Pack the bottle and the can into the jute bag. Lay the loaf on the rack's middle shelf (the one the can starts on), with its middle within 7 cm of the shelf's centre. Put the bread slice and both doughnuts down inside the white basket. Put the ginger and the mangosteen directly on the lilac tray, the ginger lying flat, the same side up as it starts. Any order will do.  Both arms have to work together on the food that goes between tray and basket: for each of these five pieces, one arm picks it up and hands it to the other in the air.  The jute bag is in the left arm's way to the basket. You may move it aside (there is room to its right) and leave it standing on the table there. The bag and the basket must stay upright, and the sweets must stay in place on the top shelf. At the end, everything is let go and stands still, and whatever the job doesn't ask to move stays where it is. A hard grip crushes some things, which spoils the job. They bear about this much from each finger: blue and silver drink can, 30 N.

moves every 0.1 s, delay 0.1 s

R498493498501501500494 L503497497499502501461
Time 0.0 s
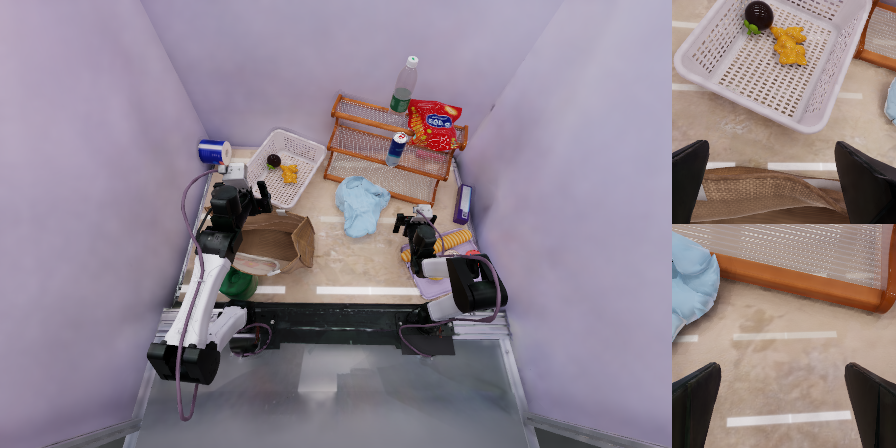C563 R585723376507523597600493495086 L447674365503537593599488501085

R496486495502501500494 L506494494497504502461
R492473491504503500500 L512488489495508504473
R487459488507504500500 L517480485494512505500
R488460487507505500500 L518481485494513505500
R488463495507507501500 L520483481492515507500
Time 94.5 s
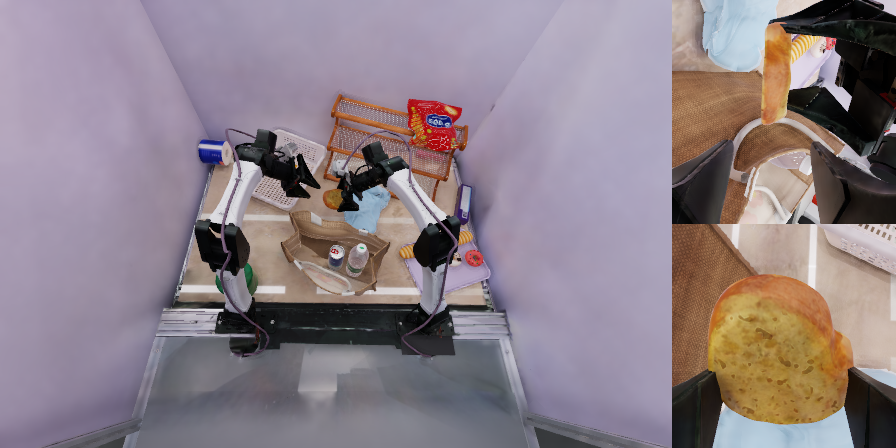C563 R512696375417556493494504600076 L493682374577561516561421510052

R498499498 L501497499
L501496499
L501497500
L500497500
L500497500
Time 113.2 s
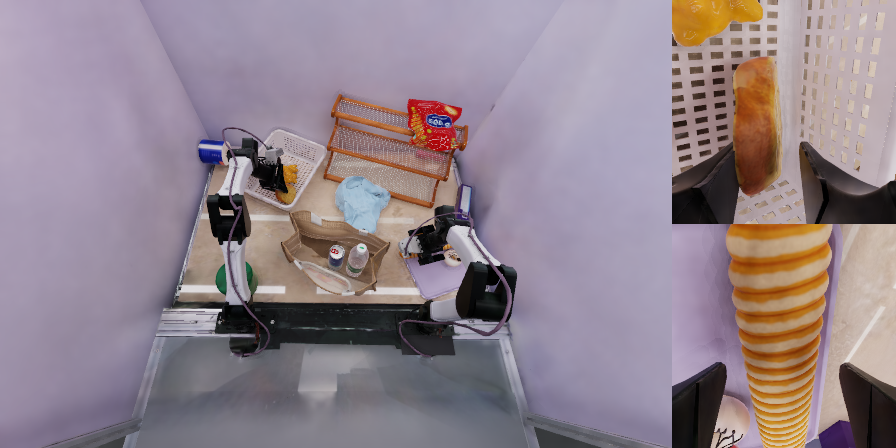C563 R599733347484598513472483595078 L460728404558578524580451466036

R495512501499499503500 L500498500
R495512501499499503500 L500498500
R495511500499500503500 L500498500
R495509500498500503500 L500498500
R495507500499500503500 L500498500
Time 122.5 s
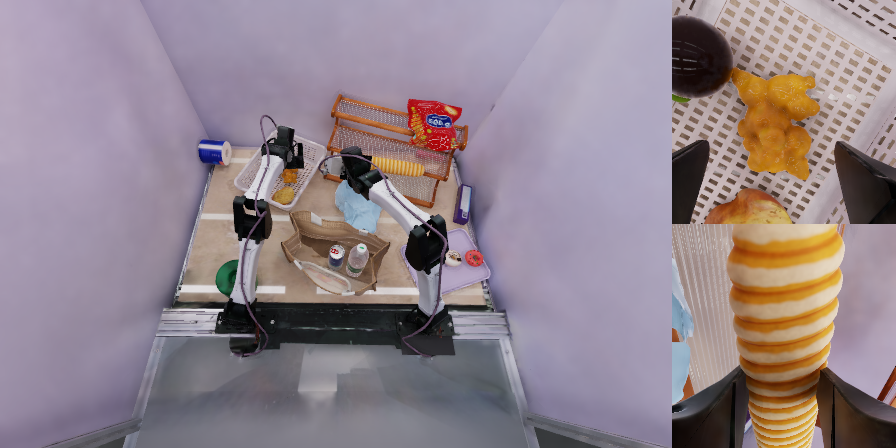C563 R538692416506553585508415553043 L461723433492576564599502510085

R503487504504502501490 L500498501
R502493501 L500498501
R501496501 L500498501
R502497500 L500498501
R501497500
R501497500
R501497500
R501497500
R501497500
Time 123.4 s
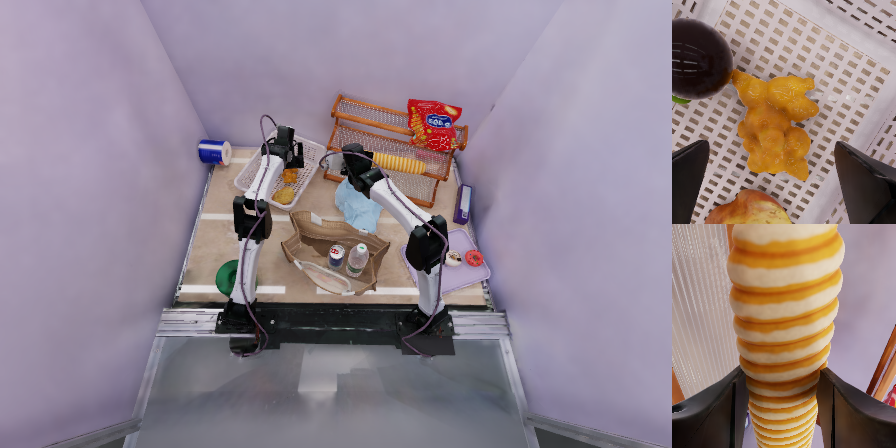C563 R539689417507549587510413549043 L461722433492576565599502510085

R501497500
R501497500
R501497500
R501497500
R501497500
R502499504 L500504499
R503500509 L500508498
R506503519 L501518498
R507508528 L501527496
R508517534 L501526498
R506523534497498499490 L501519501
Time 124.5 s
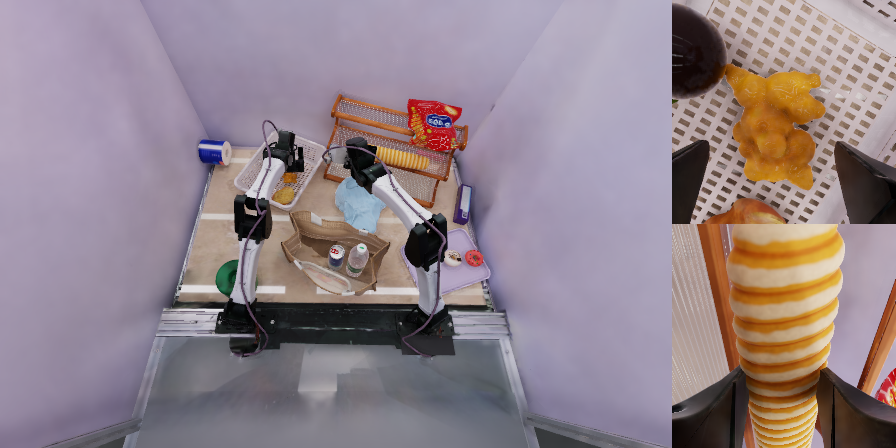C563 R543686423509546588512411545043 L461730432492578563599502510085

R501521524496497499490 L502508504504500499500
R499519519496496499490 L501508504504500499500
R497516514496496499490 L501508502
R497516514496496500490 L501509501
R498517510495497499490 L500507500
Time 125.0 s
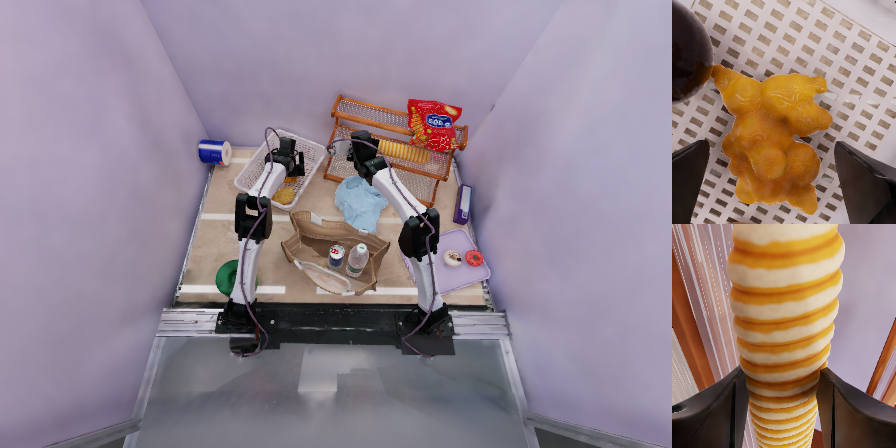C563 R546688434509545589512411543043 L461736433492576564599502511085

R499520508494497499490 L500506500
R498520506494497499490 L500506499
R497520506495496499490 L500508497
R497519507495497499490 L499510496
R497518505495497499490 L499511495
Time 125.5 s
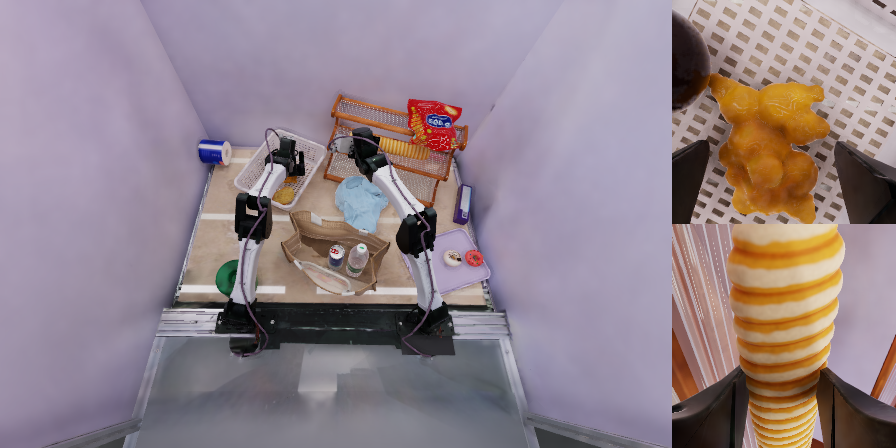C563 R547689437509545589512411544043 L462736435492574566599501511085

R497517505495497499490 L499510495
R497518504494497499490 L499510495
R497517502495497499490 L499510495
R496517501495497500490 L499510494
R496518498494497499490 L499510494
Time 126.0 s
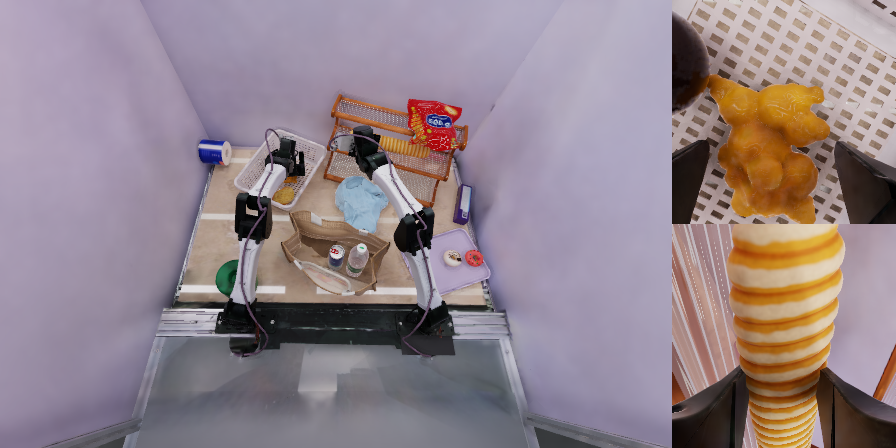C563 R547690440509544589512411543043 L462736435492574567599501511085

R495518498494497499490 L499510494
R495518498494497499490 L499509494
R495518498495497500490 L499509495
R495517499495497500490 L499509495
R495516499495497500490 L499509494
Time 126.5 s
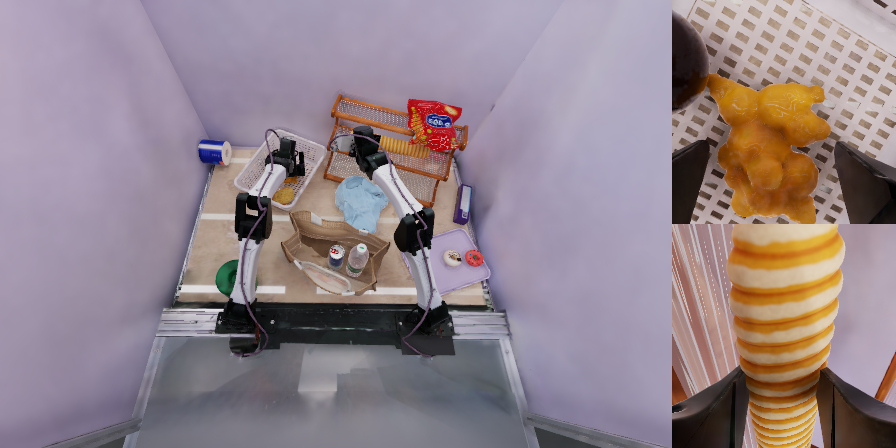C563 R547690440509545589512411544043 L462737435492574567599501511085

R495516499495497500490 L499509494
R495516499495497500490 L499509494
R496516499496497500490 L499508495
R496516499496497499490 L499508495
R496516499496498499490 L499507495
R496516499496498500490 L499506496
R496516499496498500490 L499506496
R496516499496498500490 L499505496
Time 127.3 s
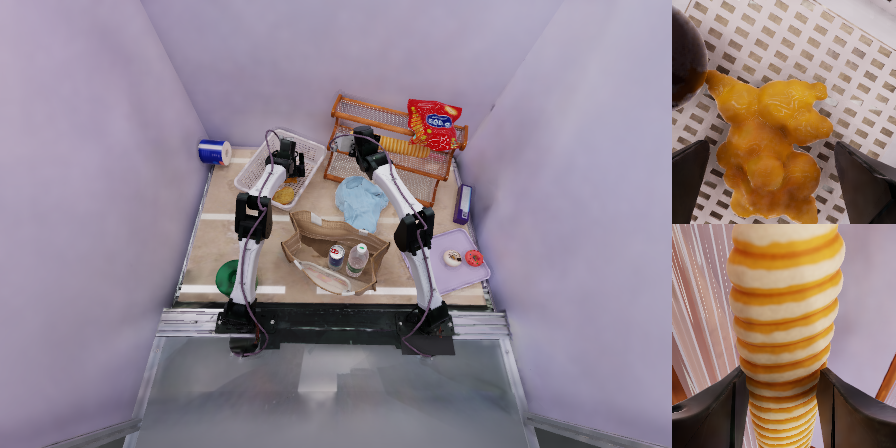C563 R547690440509545589511411544043 L462738434492575566599501511085

R496516499496498500490 L499505496
R496516499496498500490 L500505496
R496516499496498500490 L500504497
R496516499496498500490 L500503497
R496516499496498500490 L499503497
R496516499496498500490 L499503497
R496515498496498499490 L499503497
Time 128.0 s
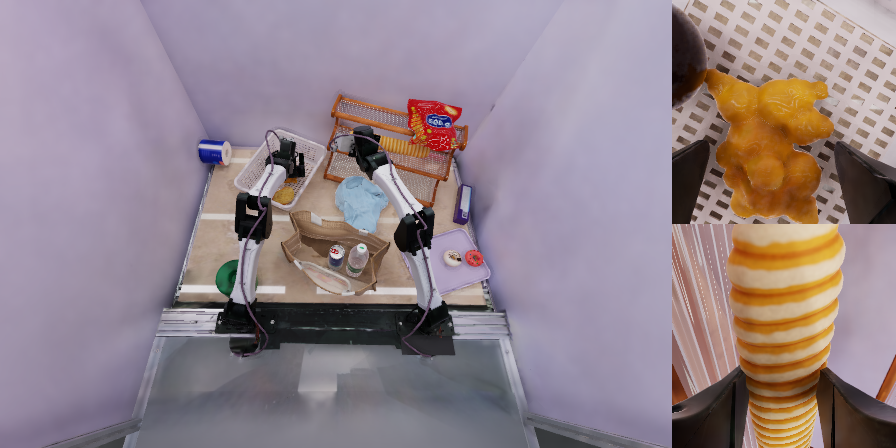C563 R547691440508546589511411545043 L461738434492575566599501511085

R498514498496499499490 L500503497
R498512498497499499490 L500503497
R498511499497499499490 L500503497
R499510499497499499490 L499503497
R498508499 L500503497
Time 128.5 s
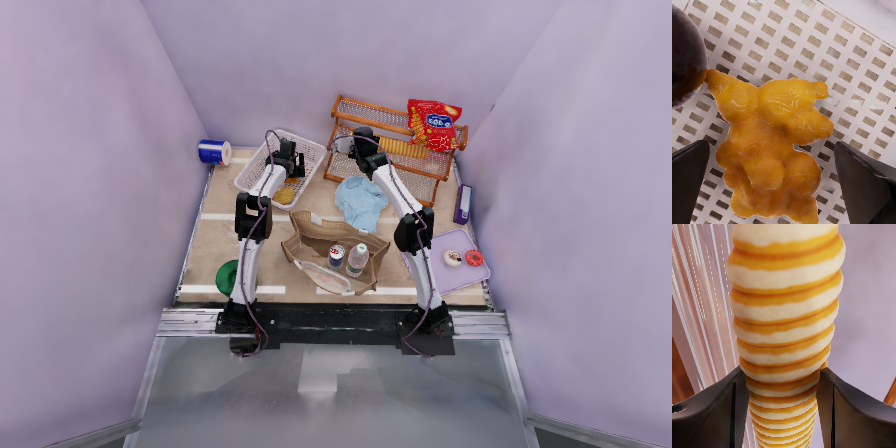C563 R547692440507547588511412546043 L461738434492575566599501511085

R499507499 L500503497
R499507499 L500503497
R499506499 L500503497
R499512499 L500505497
R498517500 L500506496
R499513499498500499528 L500505497499500500460
R499504499499500500528 L500504497499500500460
R499492499502500501527 L499501496498500501462
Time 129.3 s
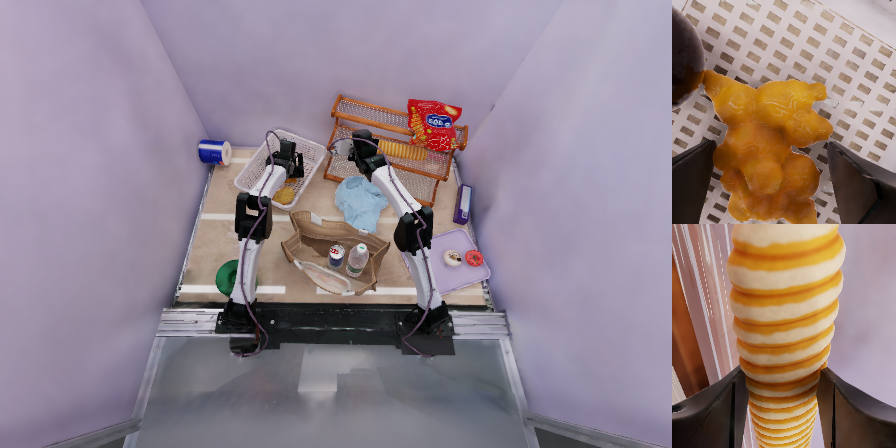C563 R547696440508549587510413548043 L462739434493574566599500511075

R499497495499499501500 L499498496498500501462
R493495491500499502500 L499495496498500501462
R487491488501500503500 L499493496
R482490483501500504500 L499487496
R480490479500501504500 L499482496
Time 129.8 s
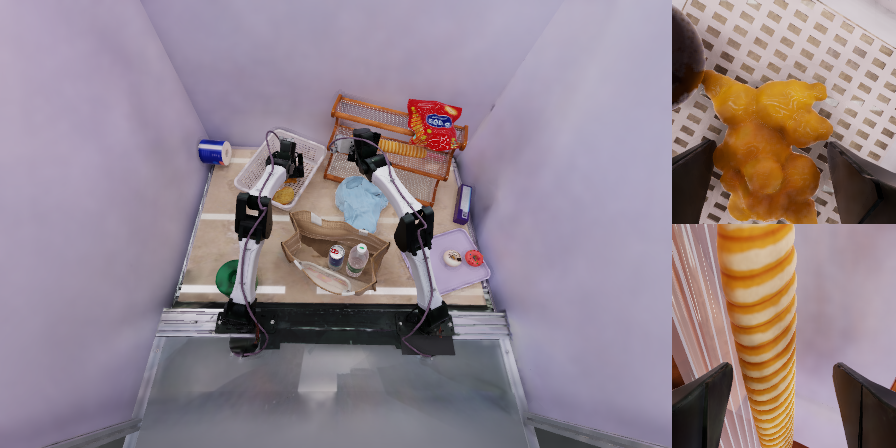C563 R547693441509544589511410543069 L462739434492575566599501511075

R478487472500500504500 L499473492497500501490
R478485468500499504500 L499466489497500501490
R481482465500499503500 L500458487498502500490
R485479465500500503500 L501450487500503500490
R489478464501500503500 L506441484504509499490
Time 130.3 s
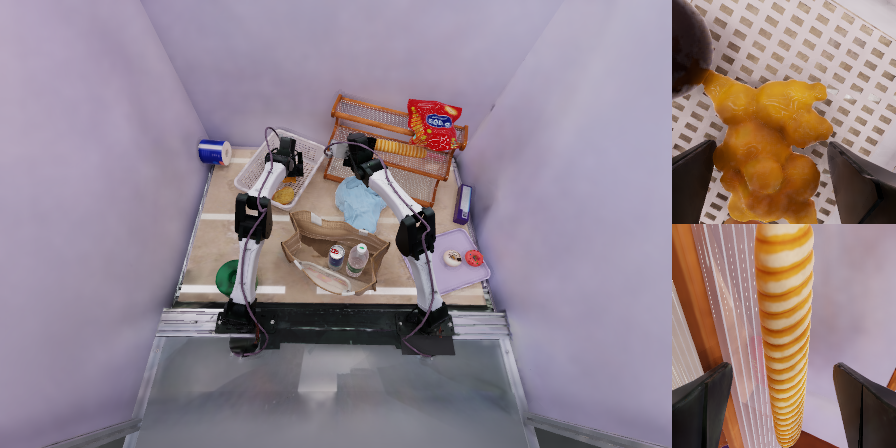C563 R542693433508546589511411545070 L461736432492578562599502511075

R492478462501500502500 L511429482509516498490
R492476458501501503500 L516427477513523496490
R491471456502501504500 L520431477515528496490
R491473462501501508500 L522439479516531495490
R494478468498501511500 L523445479516532496490
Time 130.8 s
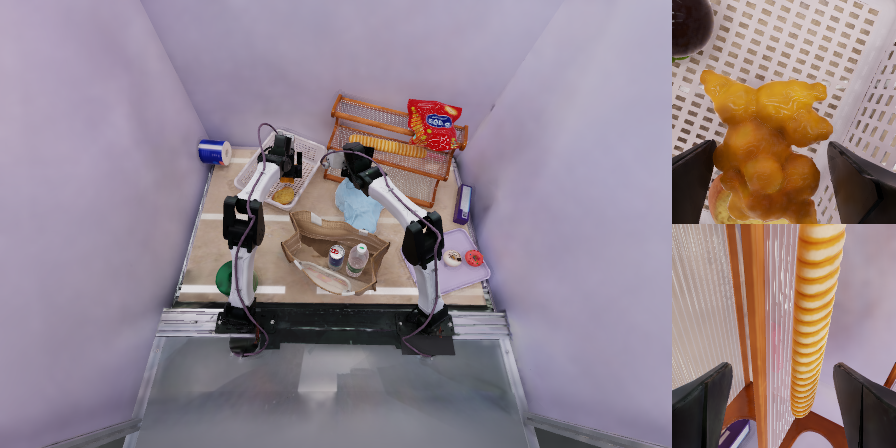C563 R540693422508550586510413549070 L463723423501577564600501498075

R498485479494501517500 L522450477516533496490
R501494484489501521500 L523449475516533496490
R500496486487501524500 L522447475516533496490
R501489487487502527500 L520445474517533495490
R500488486486503528490 L521447473516533495490
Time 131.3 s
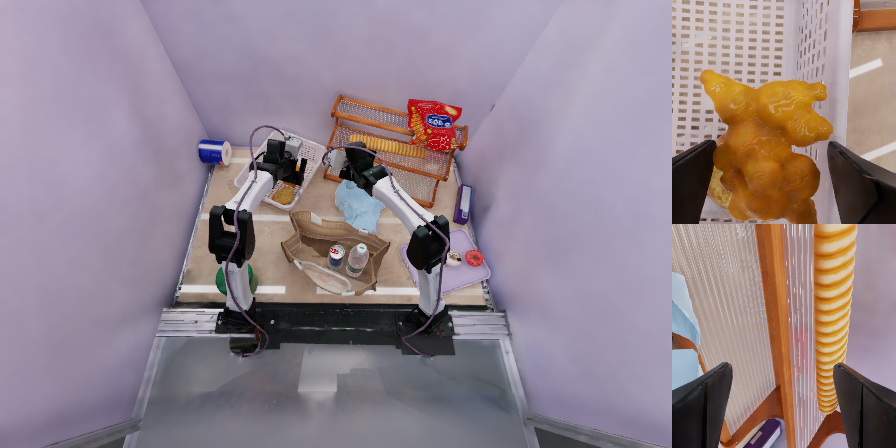C563 R538691416499557582525421556070 L471711412530568567592498461075

R497491483485502528490 L522450471516533495490
R495493480484502527492 L527452471515533496490
R494496478483502527500 L531455468514533496490
R494497480486501520500 L525464475512526497490
R494496480486502520500 L528466471510526497490
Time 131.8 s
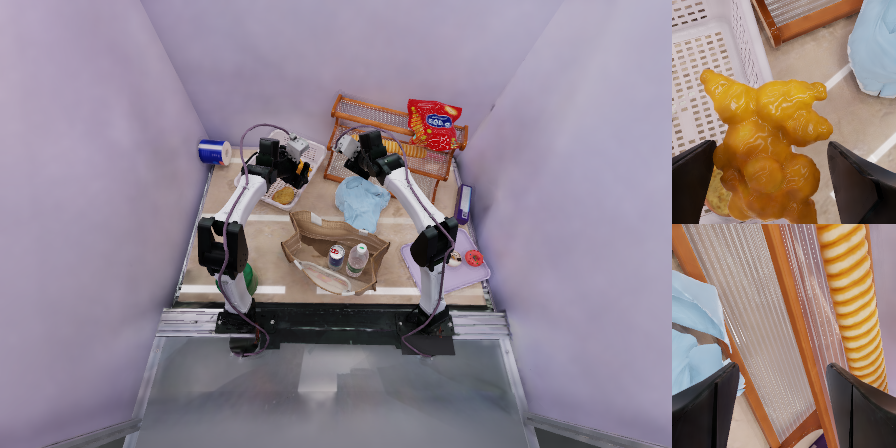C563 R540689413484566573549441564060 L479698404554557562575501434075

R493495479485502521500 L531468466509527497490
R493494482487502518500 L528472469507524497490
R494493482486502519500 L531468465508526496490
R494496480484502519500 L532463464509527496490
R494500482486501516500 L526466469508523496490
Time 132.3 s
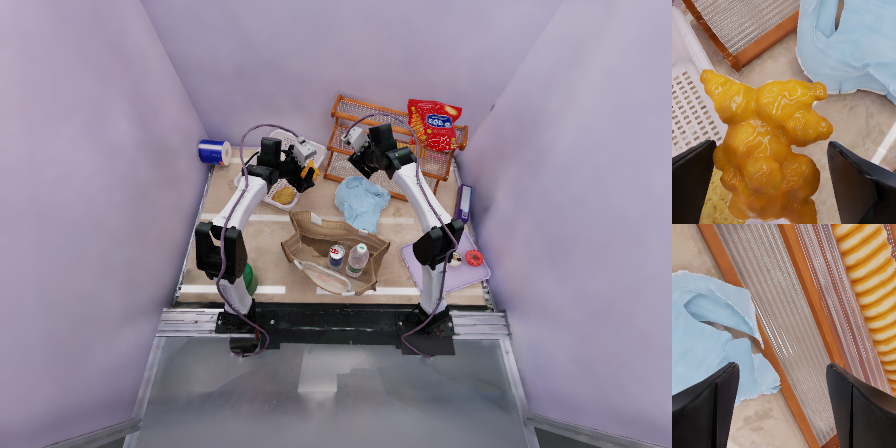C563 R539686409472569566562460568060 L487693398568552551558505418075

R494502480484502517500 L529460466510525496490
R493502478482502518500 L531456465511527495490
R493500480485502516500 L525459469510523495490
R493495479484502517500 L529456466510526495490
R493495477482502519500 L530457462510527495490
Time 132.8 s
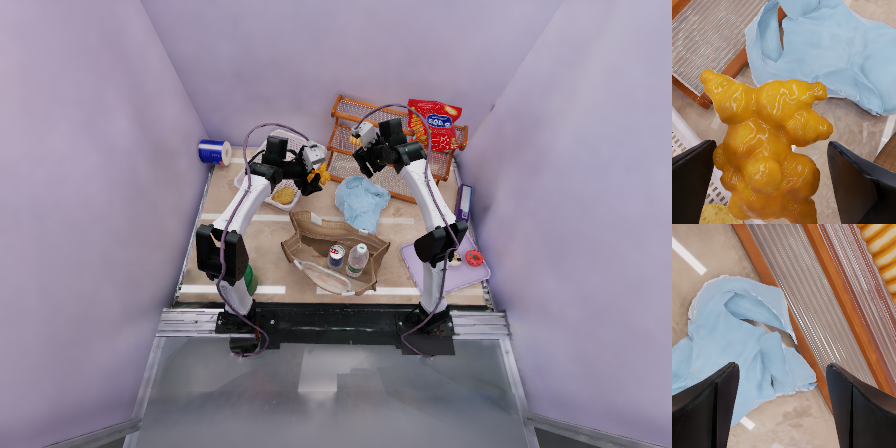C563 R539684405461572558570482569060 L497687390580548537537510408075

R493494479485501516500 L524462467509523495490
R493493477483502518500 L527466464508525495490
R493494474481502519500 L526470462506526496490
R492489471479503522500 L524469465506524496490
R492486470478503523500 L523475469505522496490
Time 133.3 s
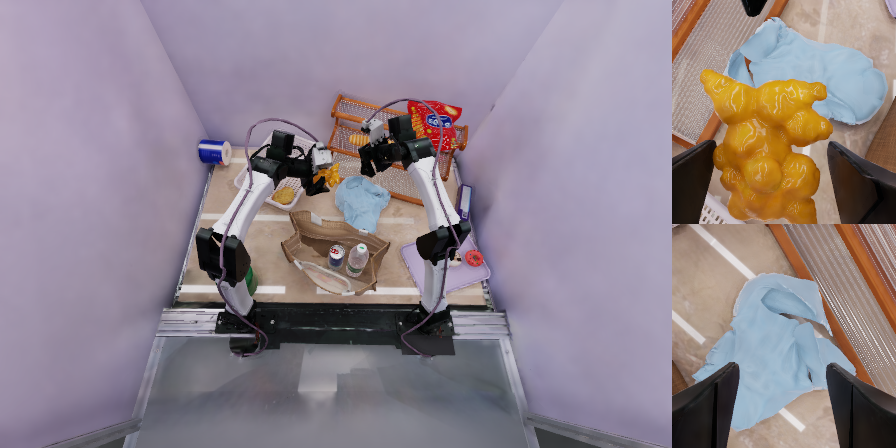C563 R538681401450571549574505567060 L506675383588542523515520403075

R492484469476503524500 L513491475500516497490
R491481468476502524500 L507499481497511498490
R491480467475502524500 L503500485497508498490
R491482465474502524500 L503496487498507497490
R492481465473502524500 L503494488499506497490
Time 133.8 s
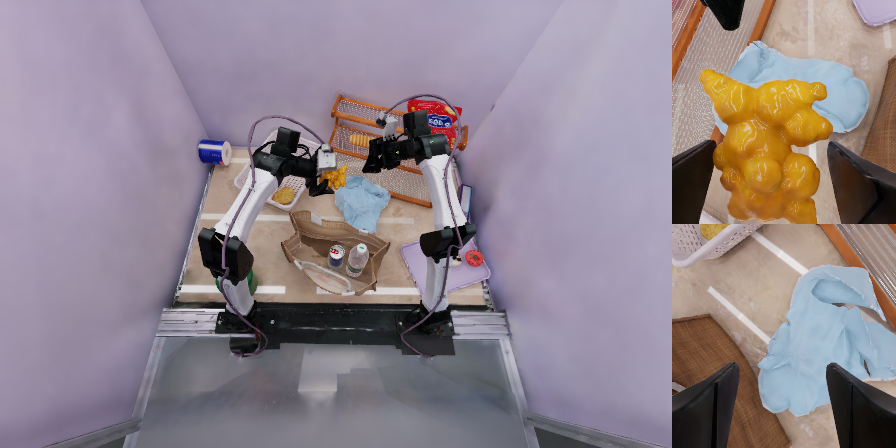C563 R538675395437566541573534559060 L510672379590542514504523403075

R492478465473502524500 L503494488498506497490
R494473464474501524500 L503494488498506497490
R494469463474501524500 L503494488498506497490
R495465462475501524500 L503493489499506497490
R496461461475501524500 L503493489499506497490
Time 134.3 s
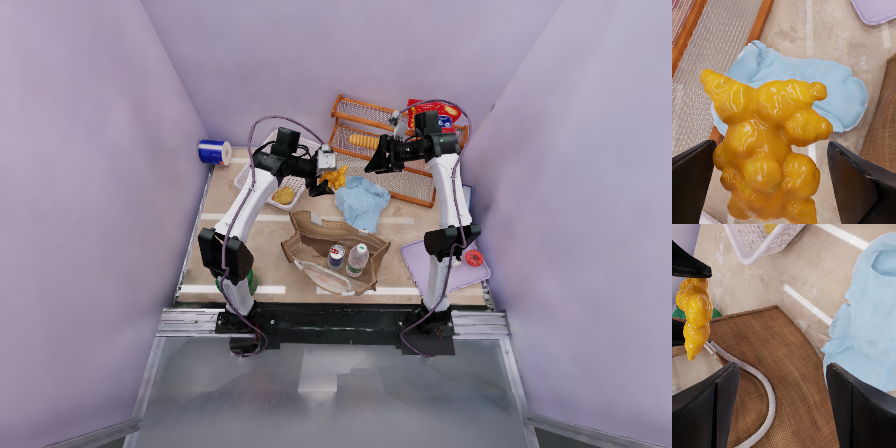C563 R538669388422556528563567540060 L509673379590542513504523403075

R491463461477500522500 L503493489499506497490
R486463463481499521500 L503493489499506497490
R480472469487498516500 L503493489498506496490
R477478477493498512500 L503493489498505496490
R477482484497498509500 L503493489498505496490
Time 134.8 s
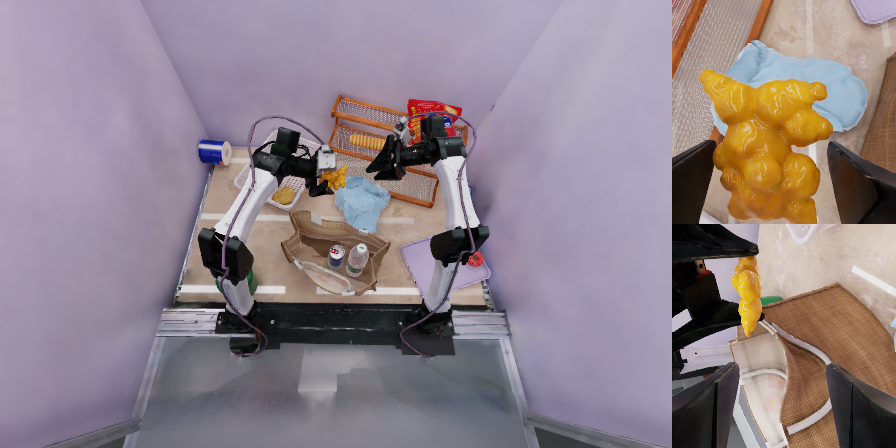C563 R537665381414547520551584519060 L509673379590542513503523403075

R476485485499497507500 L503493490499505497490
R478485484500496506500 L503493490499505497490
R483484485501496505500 L503493490499505497490
R486484485501497505500 L503494490498505497490
R486485484501497504500 L503493490498505497490
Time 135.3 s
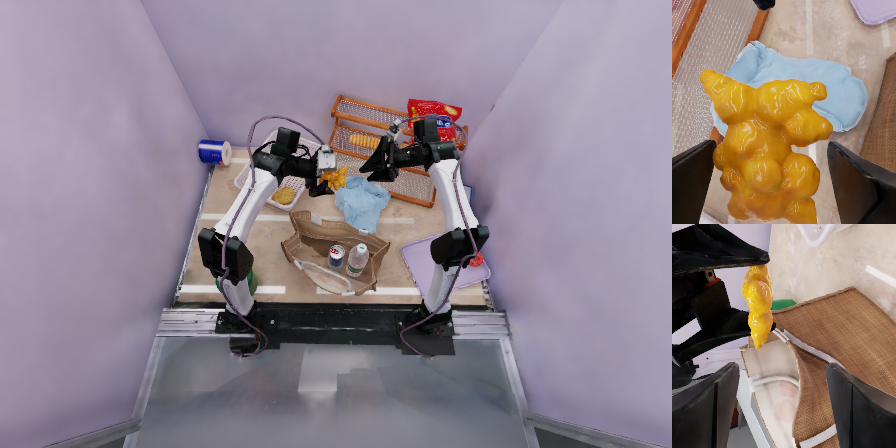C563 R532665381412544520547587516060 L509673378590542513503523403075

R485487483500497504500 L503493490498505497490
R484487484501496503500 L503494490498505497490
R487487485501496503500 L503494490498505497490
R491486485501497503500 L503494489498505497490
R493487486501497503500 L503494490498505497490
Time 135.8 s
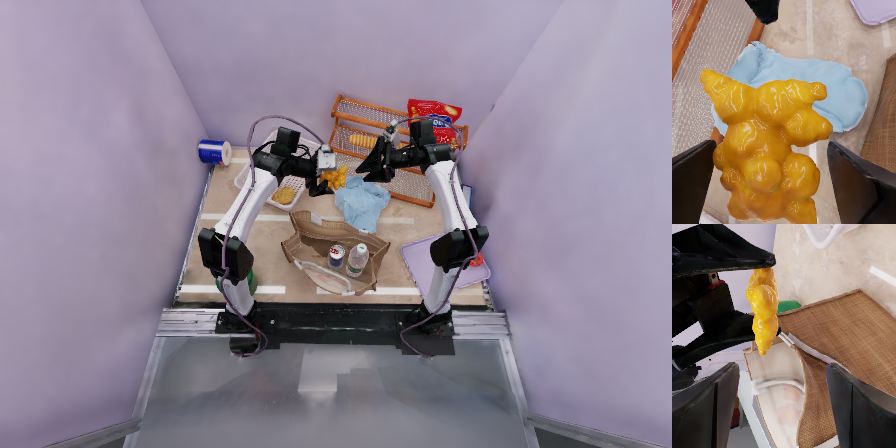C563 R529665380412543519546587517060 L510672379590542513503523403075

R494487485500497502500 L503494489498505497490
R494486485501497502500 L503494489498505497490
R494486485501497502500 L503494490498505497490
R494486485500497502500 L503495490498505497490
R494486485500497502500 L503494490498505497490
R494486485500497502500 L503494489498505497490
R494486485500497502500 L503495489498505497490
R494485485500497502500 L503495490498505497490
R495486485500497502500 L503495490498505497490
R496487487500498502500 L503495490498505497490
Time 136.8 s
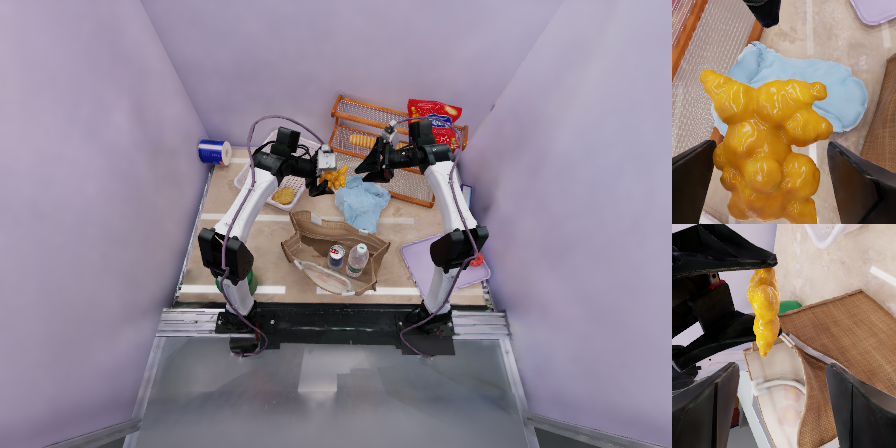C563 R528665380411542519545588517060 L510672379590542513503523403075

R498489490 L503494489498505497490
R498491491 L503494490498505497490
R498493492 L503495490498505497490
R498494492 L503495491499504497490
R498494492 L502495492499504497490
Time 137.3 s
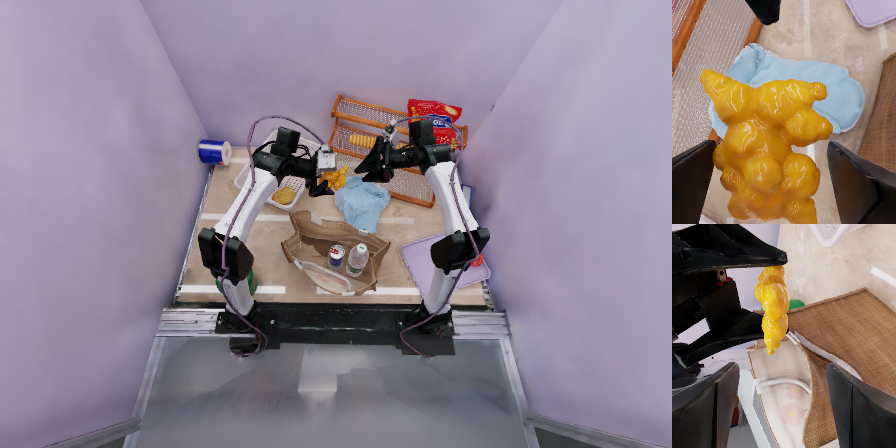C563 R528664379411542519545588518060 L510672378590541512503522403075

R498494492 L502495492499504497490
R498494492 L502495492499504497490
R498494492 L502495493499504498490
R498495493 L502496493499504498490
R498497494 L502495493499504498490
R499500496 L502496493499504498490
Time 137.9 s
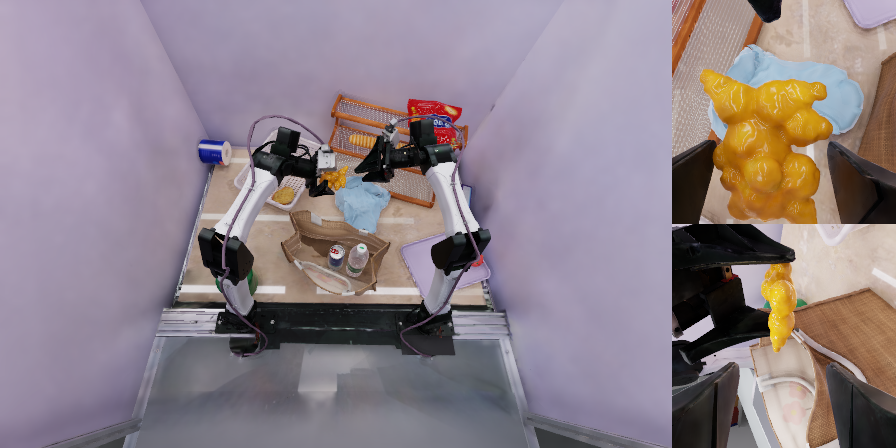C563 R527662378411541519544588519060 L510672378590541512502522403075

R499502498 L502496493499504498490
R500503498 L502496493499504498490
R500503498 L502496493499504498490
R500503499 L502495493499503498490
R500503499 L502495493499503497490
R500503499 L502495493499503497490
R500503499 L502495493499504497490
R500503499 L502495493500504497490
R500502499 L502495493500504497490
R500503499 L502495493499503498490
R500503499 L502495493499503498490
R500502500 L502496493499503498490
R500503500 L502495493499503498490
R497503500 L502495493499503498490
R494504500 L502495493500503498490
R487506501 L502495493500503498490
R482508502500499501500 L502496493499503498490
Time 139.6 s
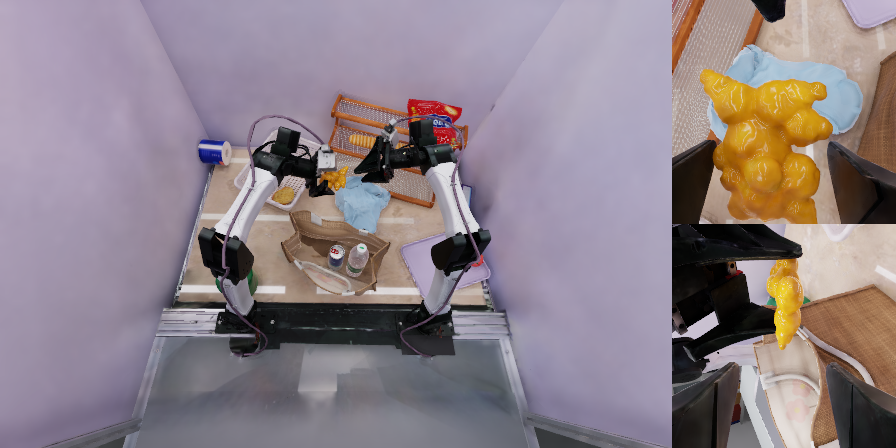C563 R526662376410541517543588518060 L510672378591541511502522403075

R477510504 L502495493499503498490
R475511506 L502495493499503498490
R477510508503502500500 L502495493499503498490
R480509509503503499500 L502495493499503498490
R484507510504503499500 L502495493500503498490
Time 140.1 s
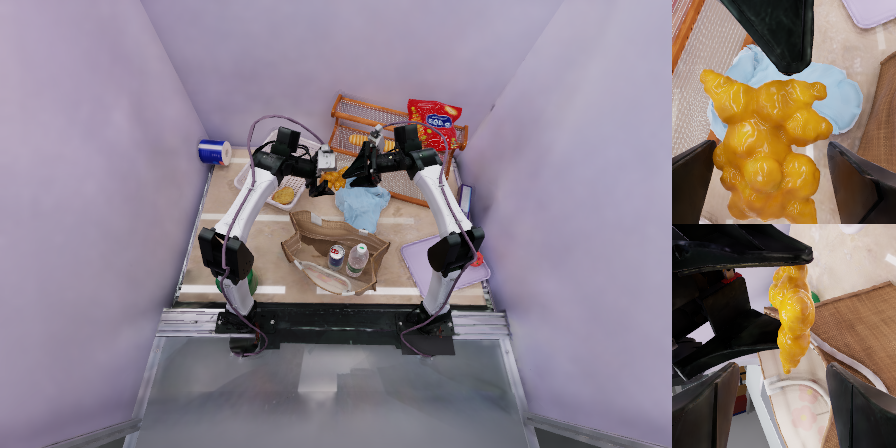C563 R517665374409540512541590516060 L510672378591541511502522402075

R488507511504504499500 L501496493500503498490
R490508511503504499500 L501496494500503498490
R491509510503504499500 L501496495
R491507509503503499500 L500496495
R493506509503503499500 L500497496
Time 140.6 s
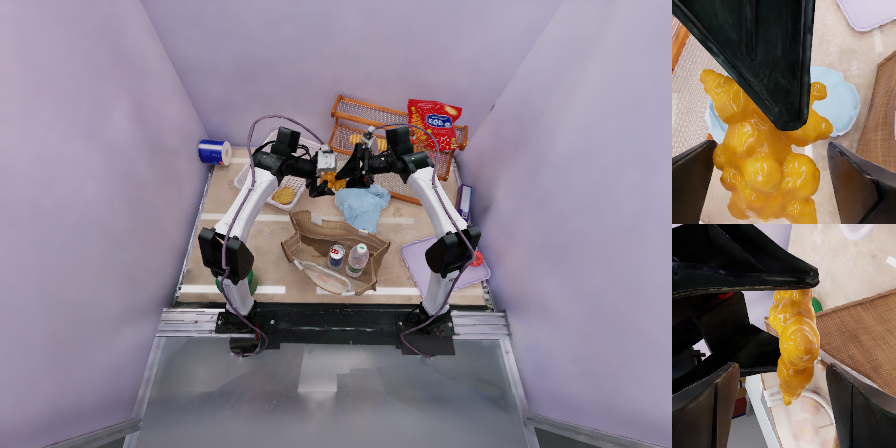C563 R512667375409539513541590517060 L510672377591540510501522402075

R494505509503503499500 L500497496
R494506509503503499500 L500497496
R495507509503503498500 L500497496
R497507509503503498500 L500497496
R498506509502503498500 L500497496
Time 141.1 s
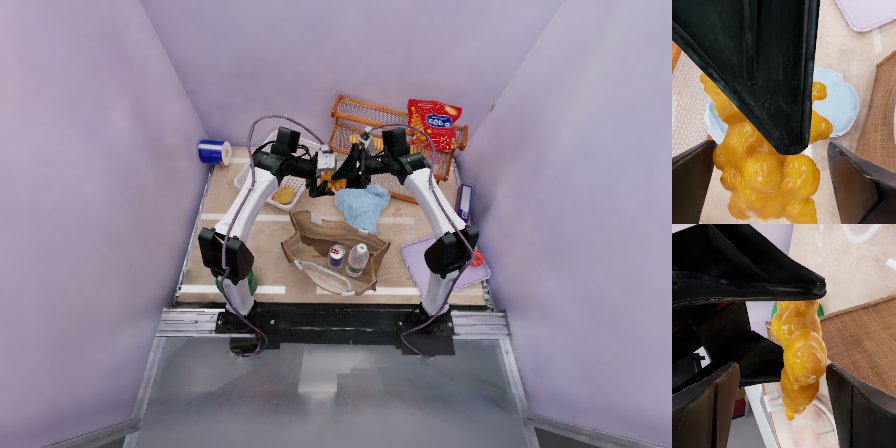C563 R510668375409539513541590517060 L510672377591540509501522402075

R499506510502503498500 L500497496
R500506510502503499500 L500497497
R500506509502503499500 L500498497
R500506509502503499500 L499498498
R500506509502503498500 L499498499
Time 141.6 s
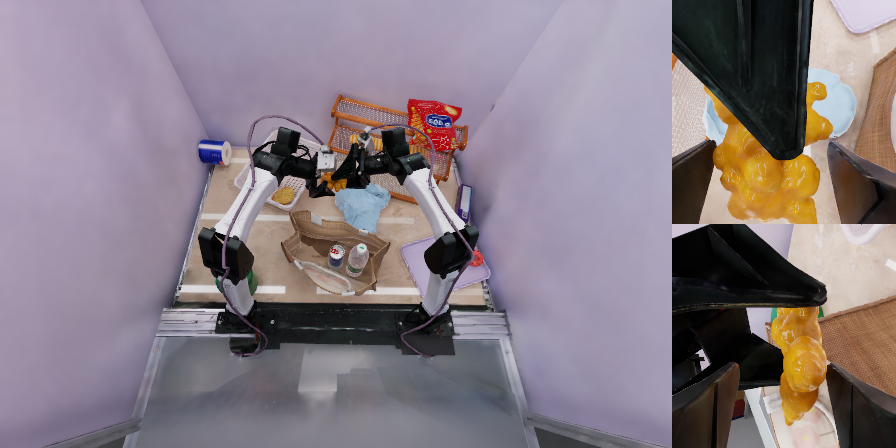C563 R510668375409539514541589518060 L510672376592539508500521402075

R500505509502503498500 L499498499
R500504509503503498500 L499498499
R500504509503503499500 L499498499
R500504508503503499500 L499498499
R500504508503502499500 L499498499
R500504508502502498500 L499498499
R500503508503502499500 L499498499
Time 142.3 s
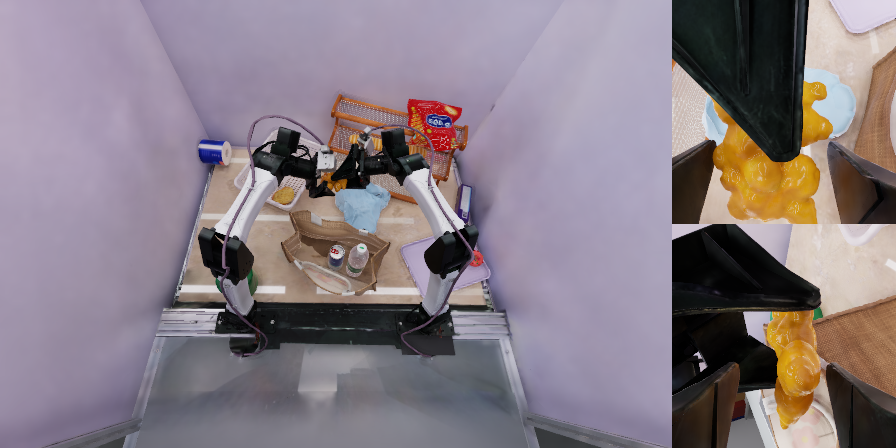C563 R510668375409539514541589517060 L511672376592539508499521402075

R500503508503502499500 L499498499
R500503508503502499500 L500498499
R500503508503502499500 L500498499
R500503508502502499500 L500498499
R500503507502502499500 L499498499
R500503506502502499500 L500498499
R500502506 L500498499
R500503506 L500498499
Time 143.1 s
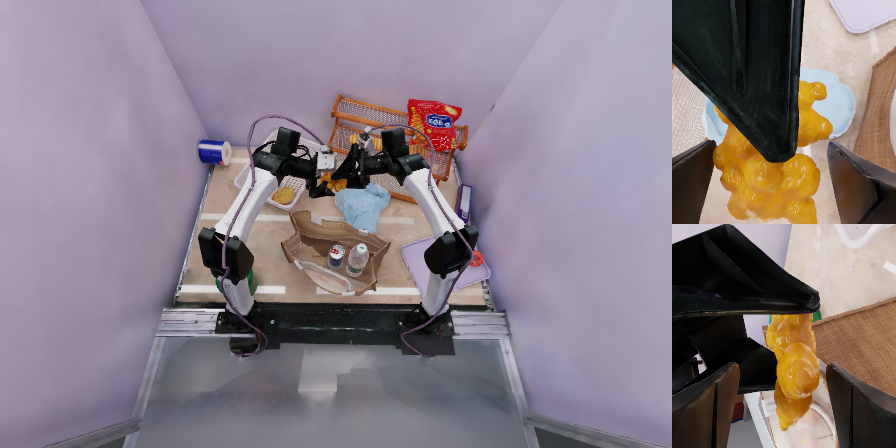C563 R510668375409539515542589518060 L511672376592539508499521402075

R500503505 L500498500
R500502505 L499498500
R501504505 L500498500
R502506505 L500498500
R502506505501501499460 L500498499
R502506505501501499460 L500498500
R502505505501501499460
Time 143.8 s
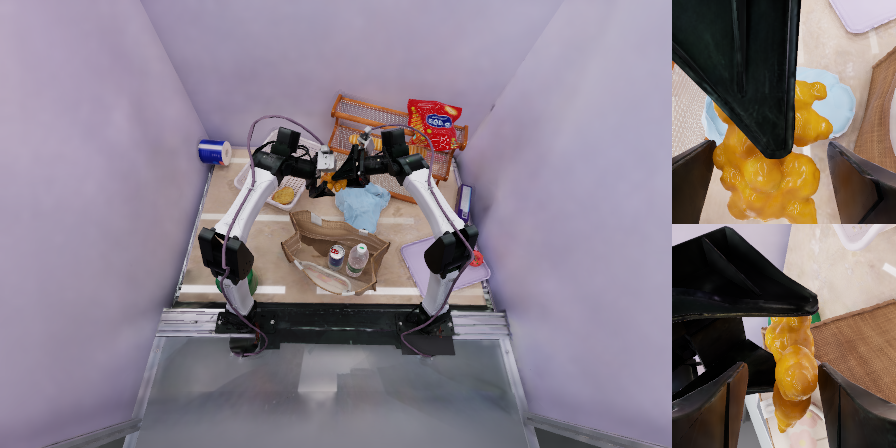C563 R510669376410540515542589518039 L510671376592539508499521402075

R501503504501501500478
R501503504501501500479
R501502504501501500479
R501502504
R500502504
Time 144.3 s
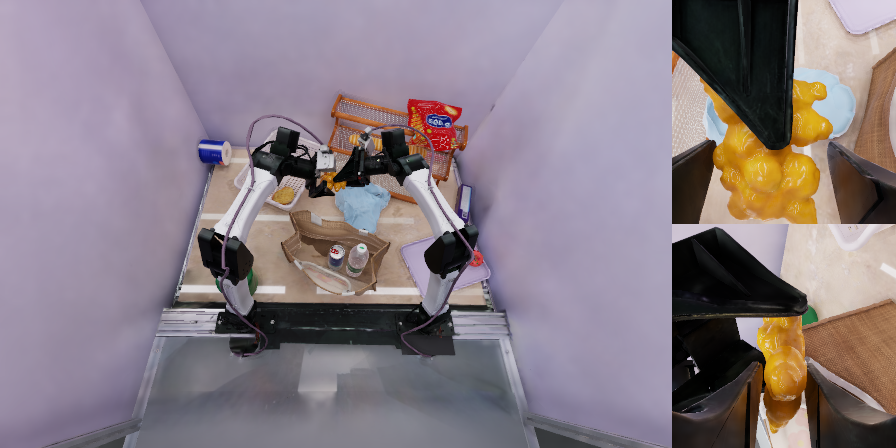C563 R510669376410540516543589518029 L510671376592539508499522402075

R501502504
R501503504
R501502504
R500502504
R501502504
R501502504
R500502504
R500502504
R501502504
R501502504
R501503504
R500502504
R500502504
R501502504
R501503504
R501503504
R501503504
R501503503
R501503504
R501503503
R501503503
R501503503
R501503503
R501503503 L500500500500500500514
R501502503 L500500499500500500511
R501502503 L500500499500500500511
R501501502
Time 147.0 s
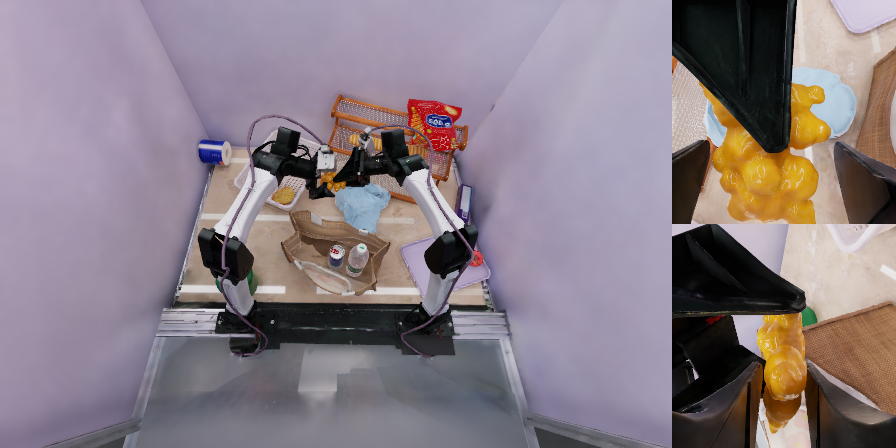C563 R510670376410540516542589518029 L511671376592539508499522402084

R501500502 L497500501
R501500502 L497500502
L497500502
L492500505500498500500
L487500509500496500500
L480492508501495499500
L474483506502495499500
L467475502502495498500
L465467495502496498500
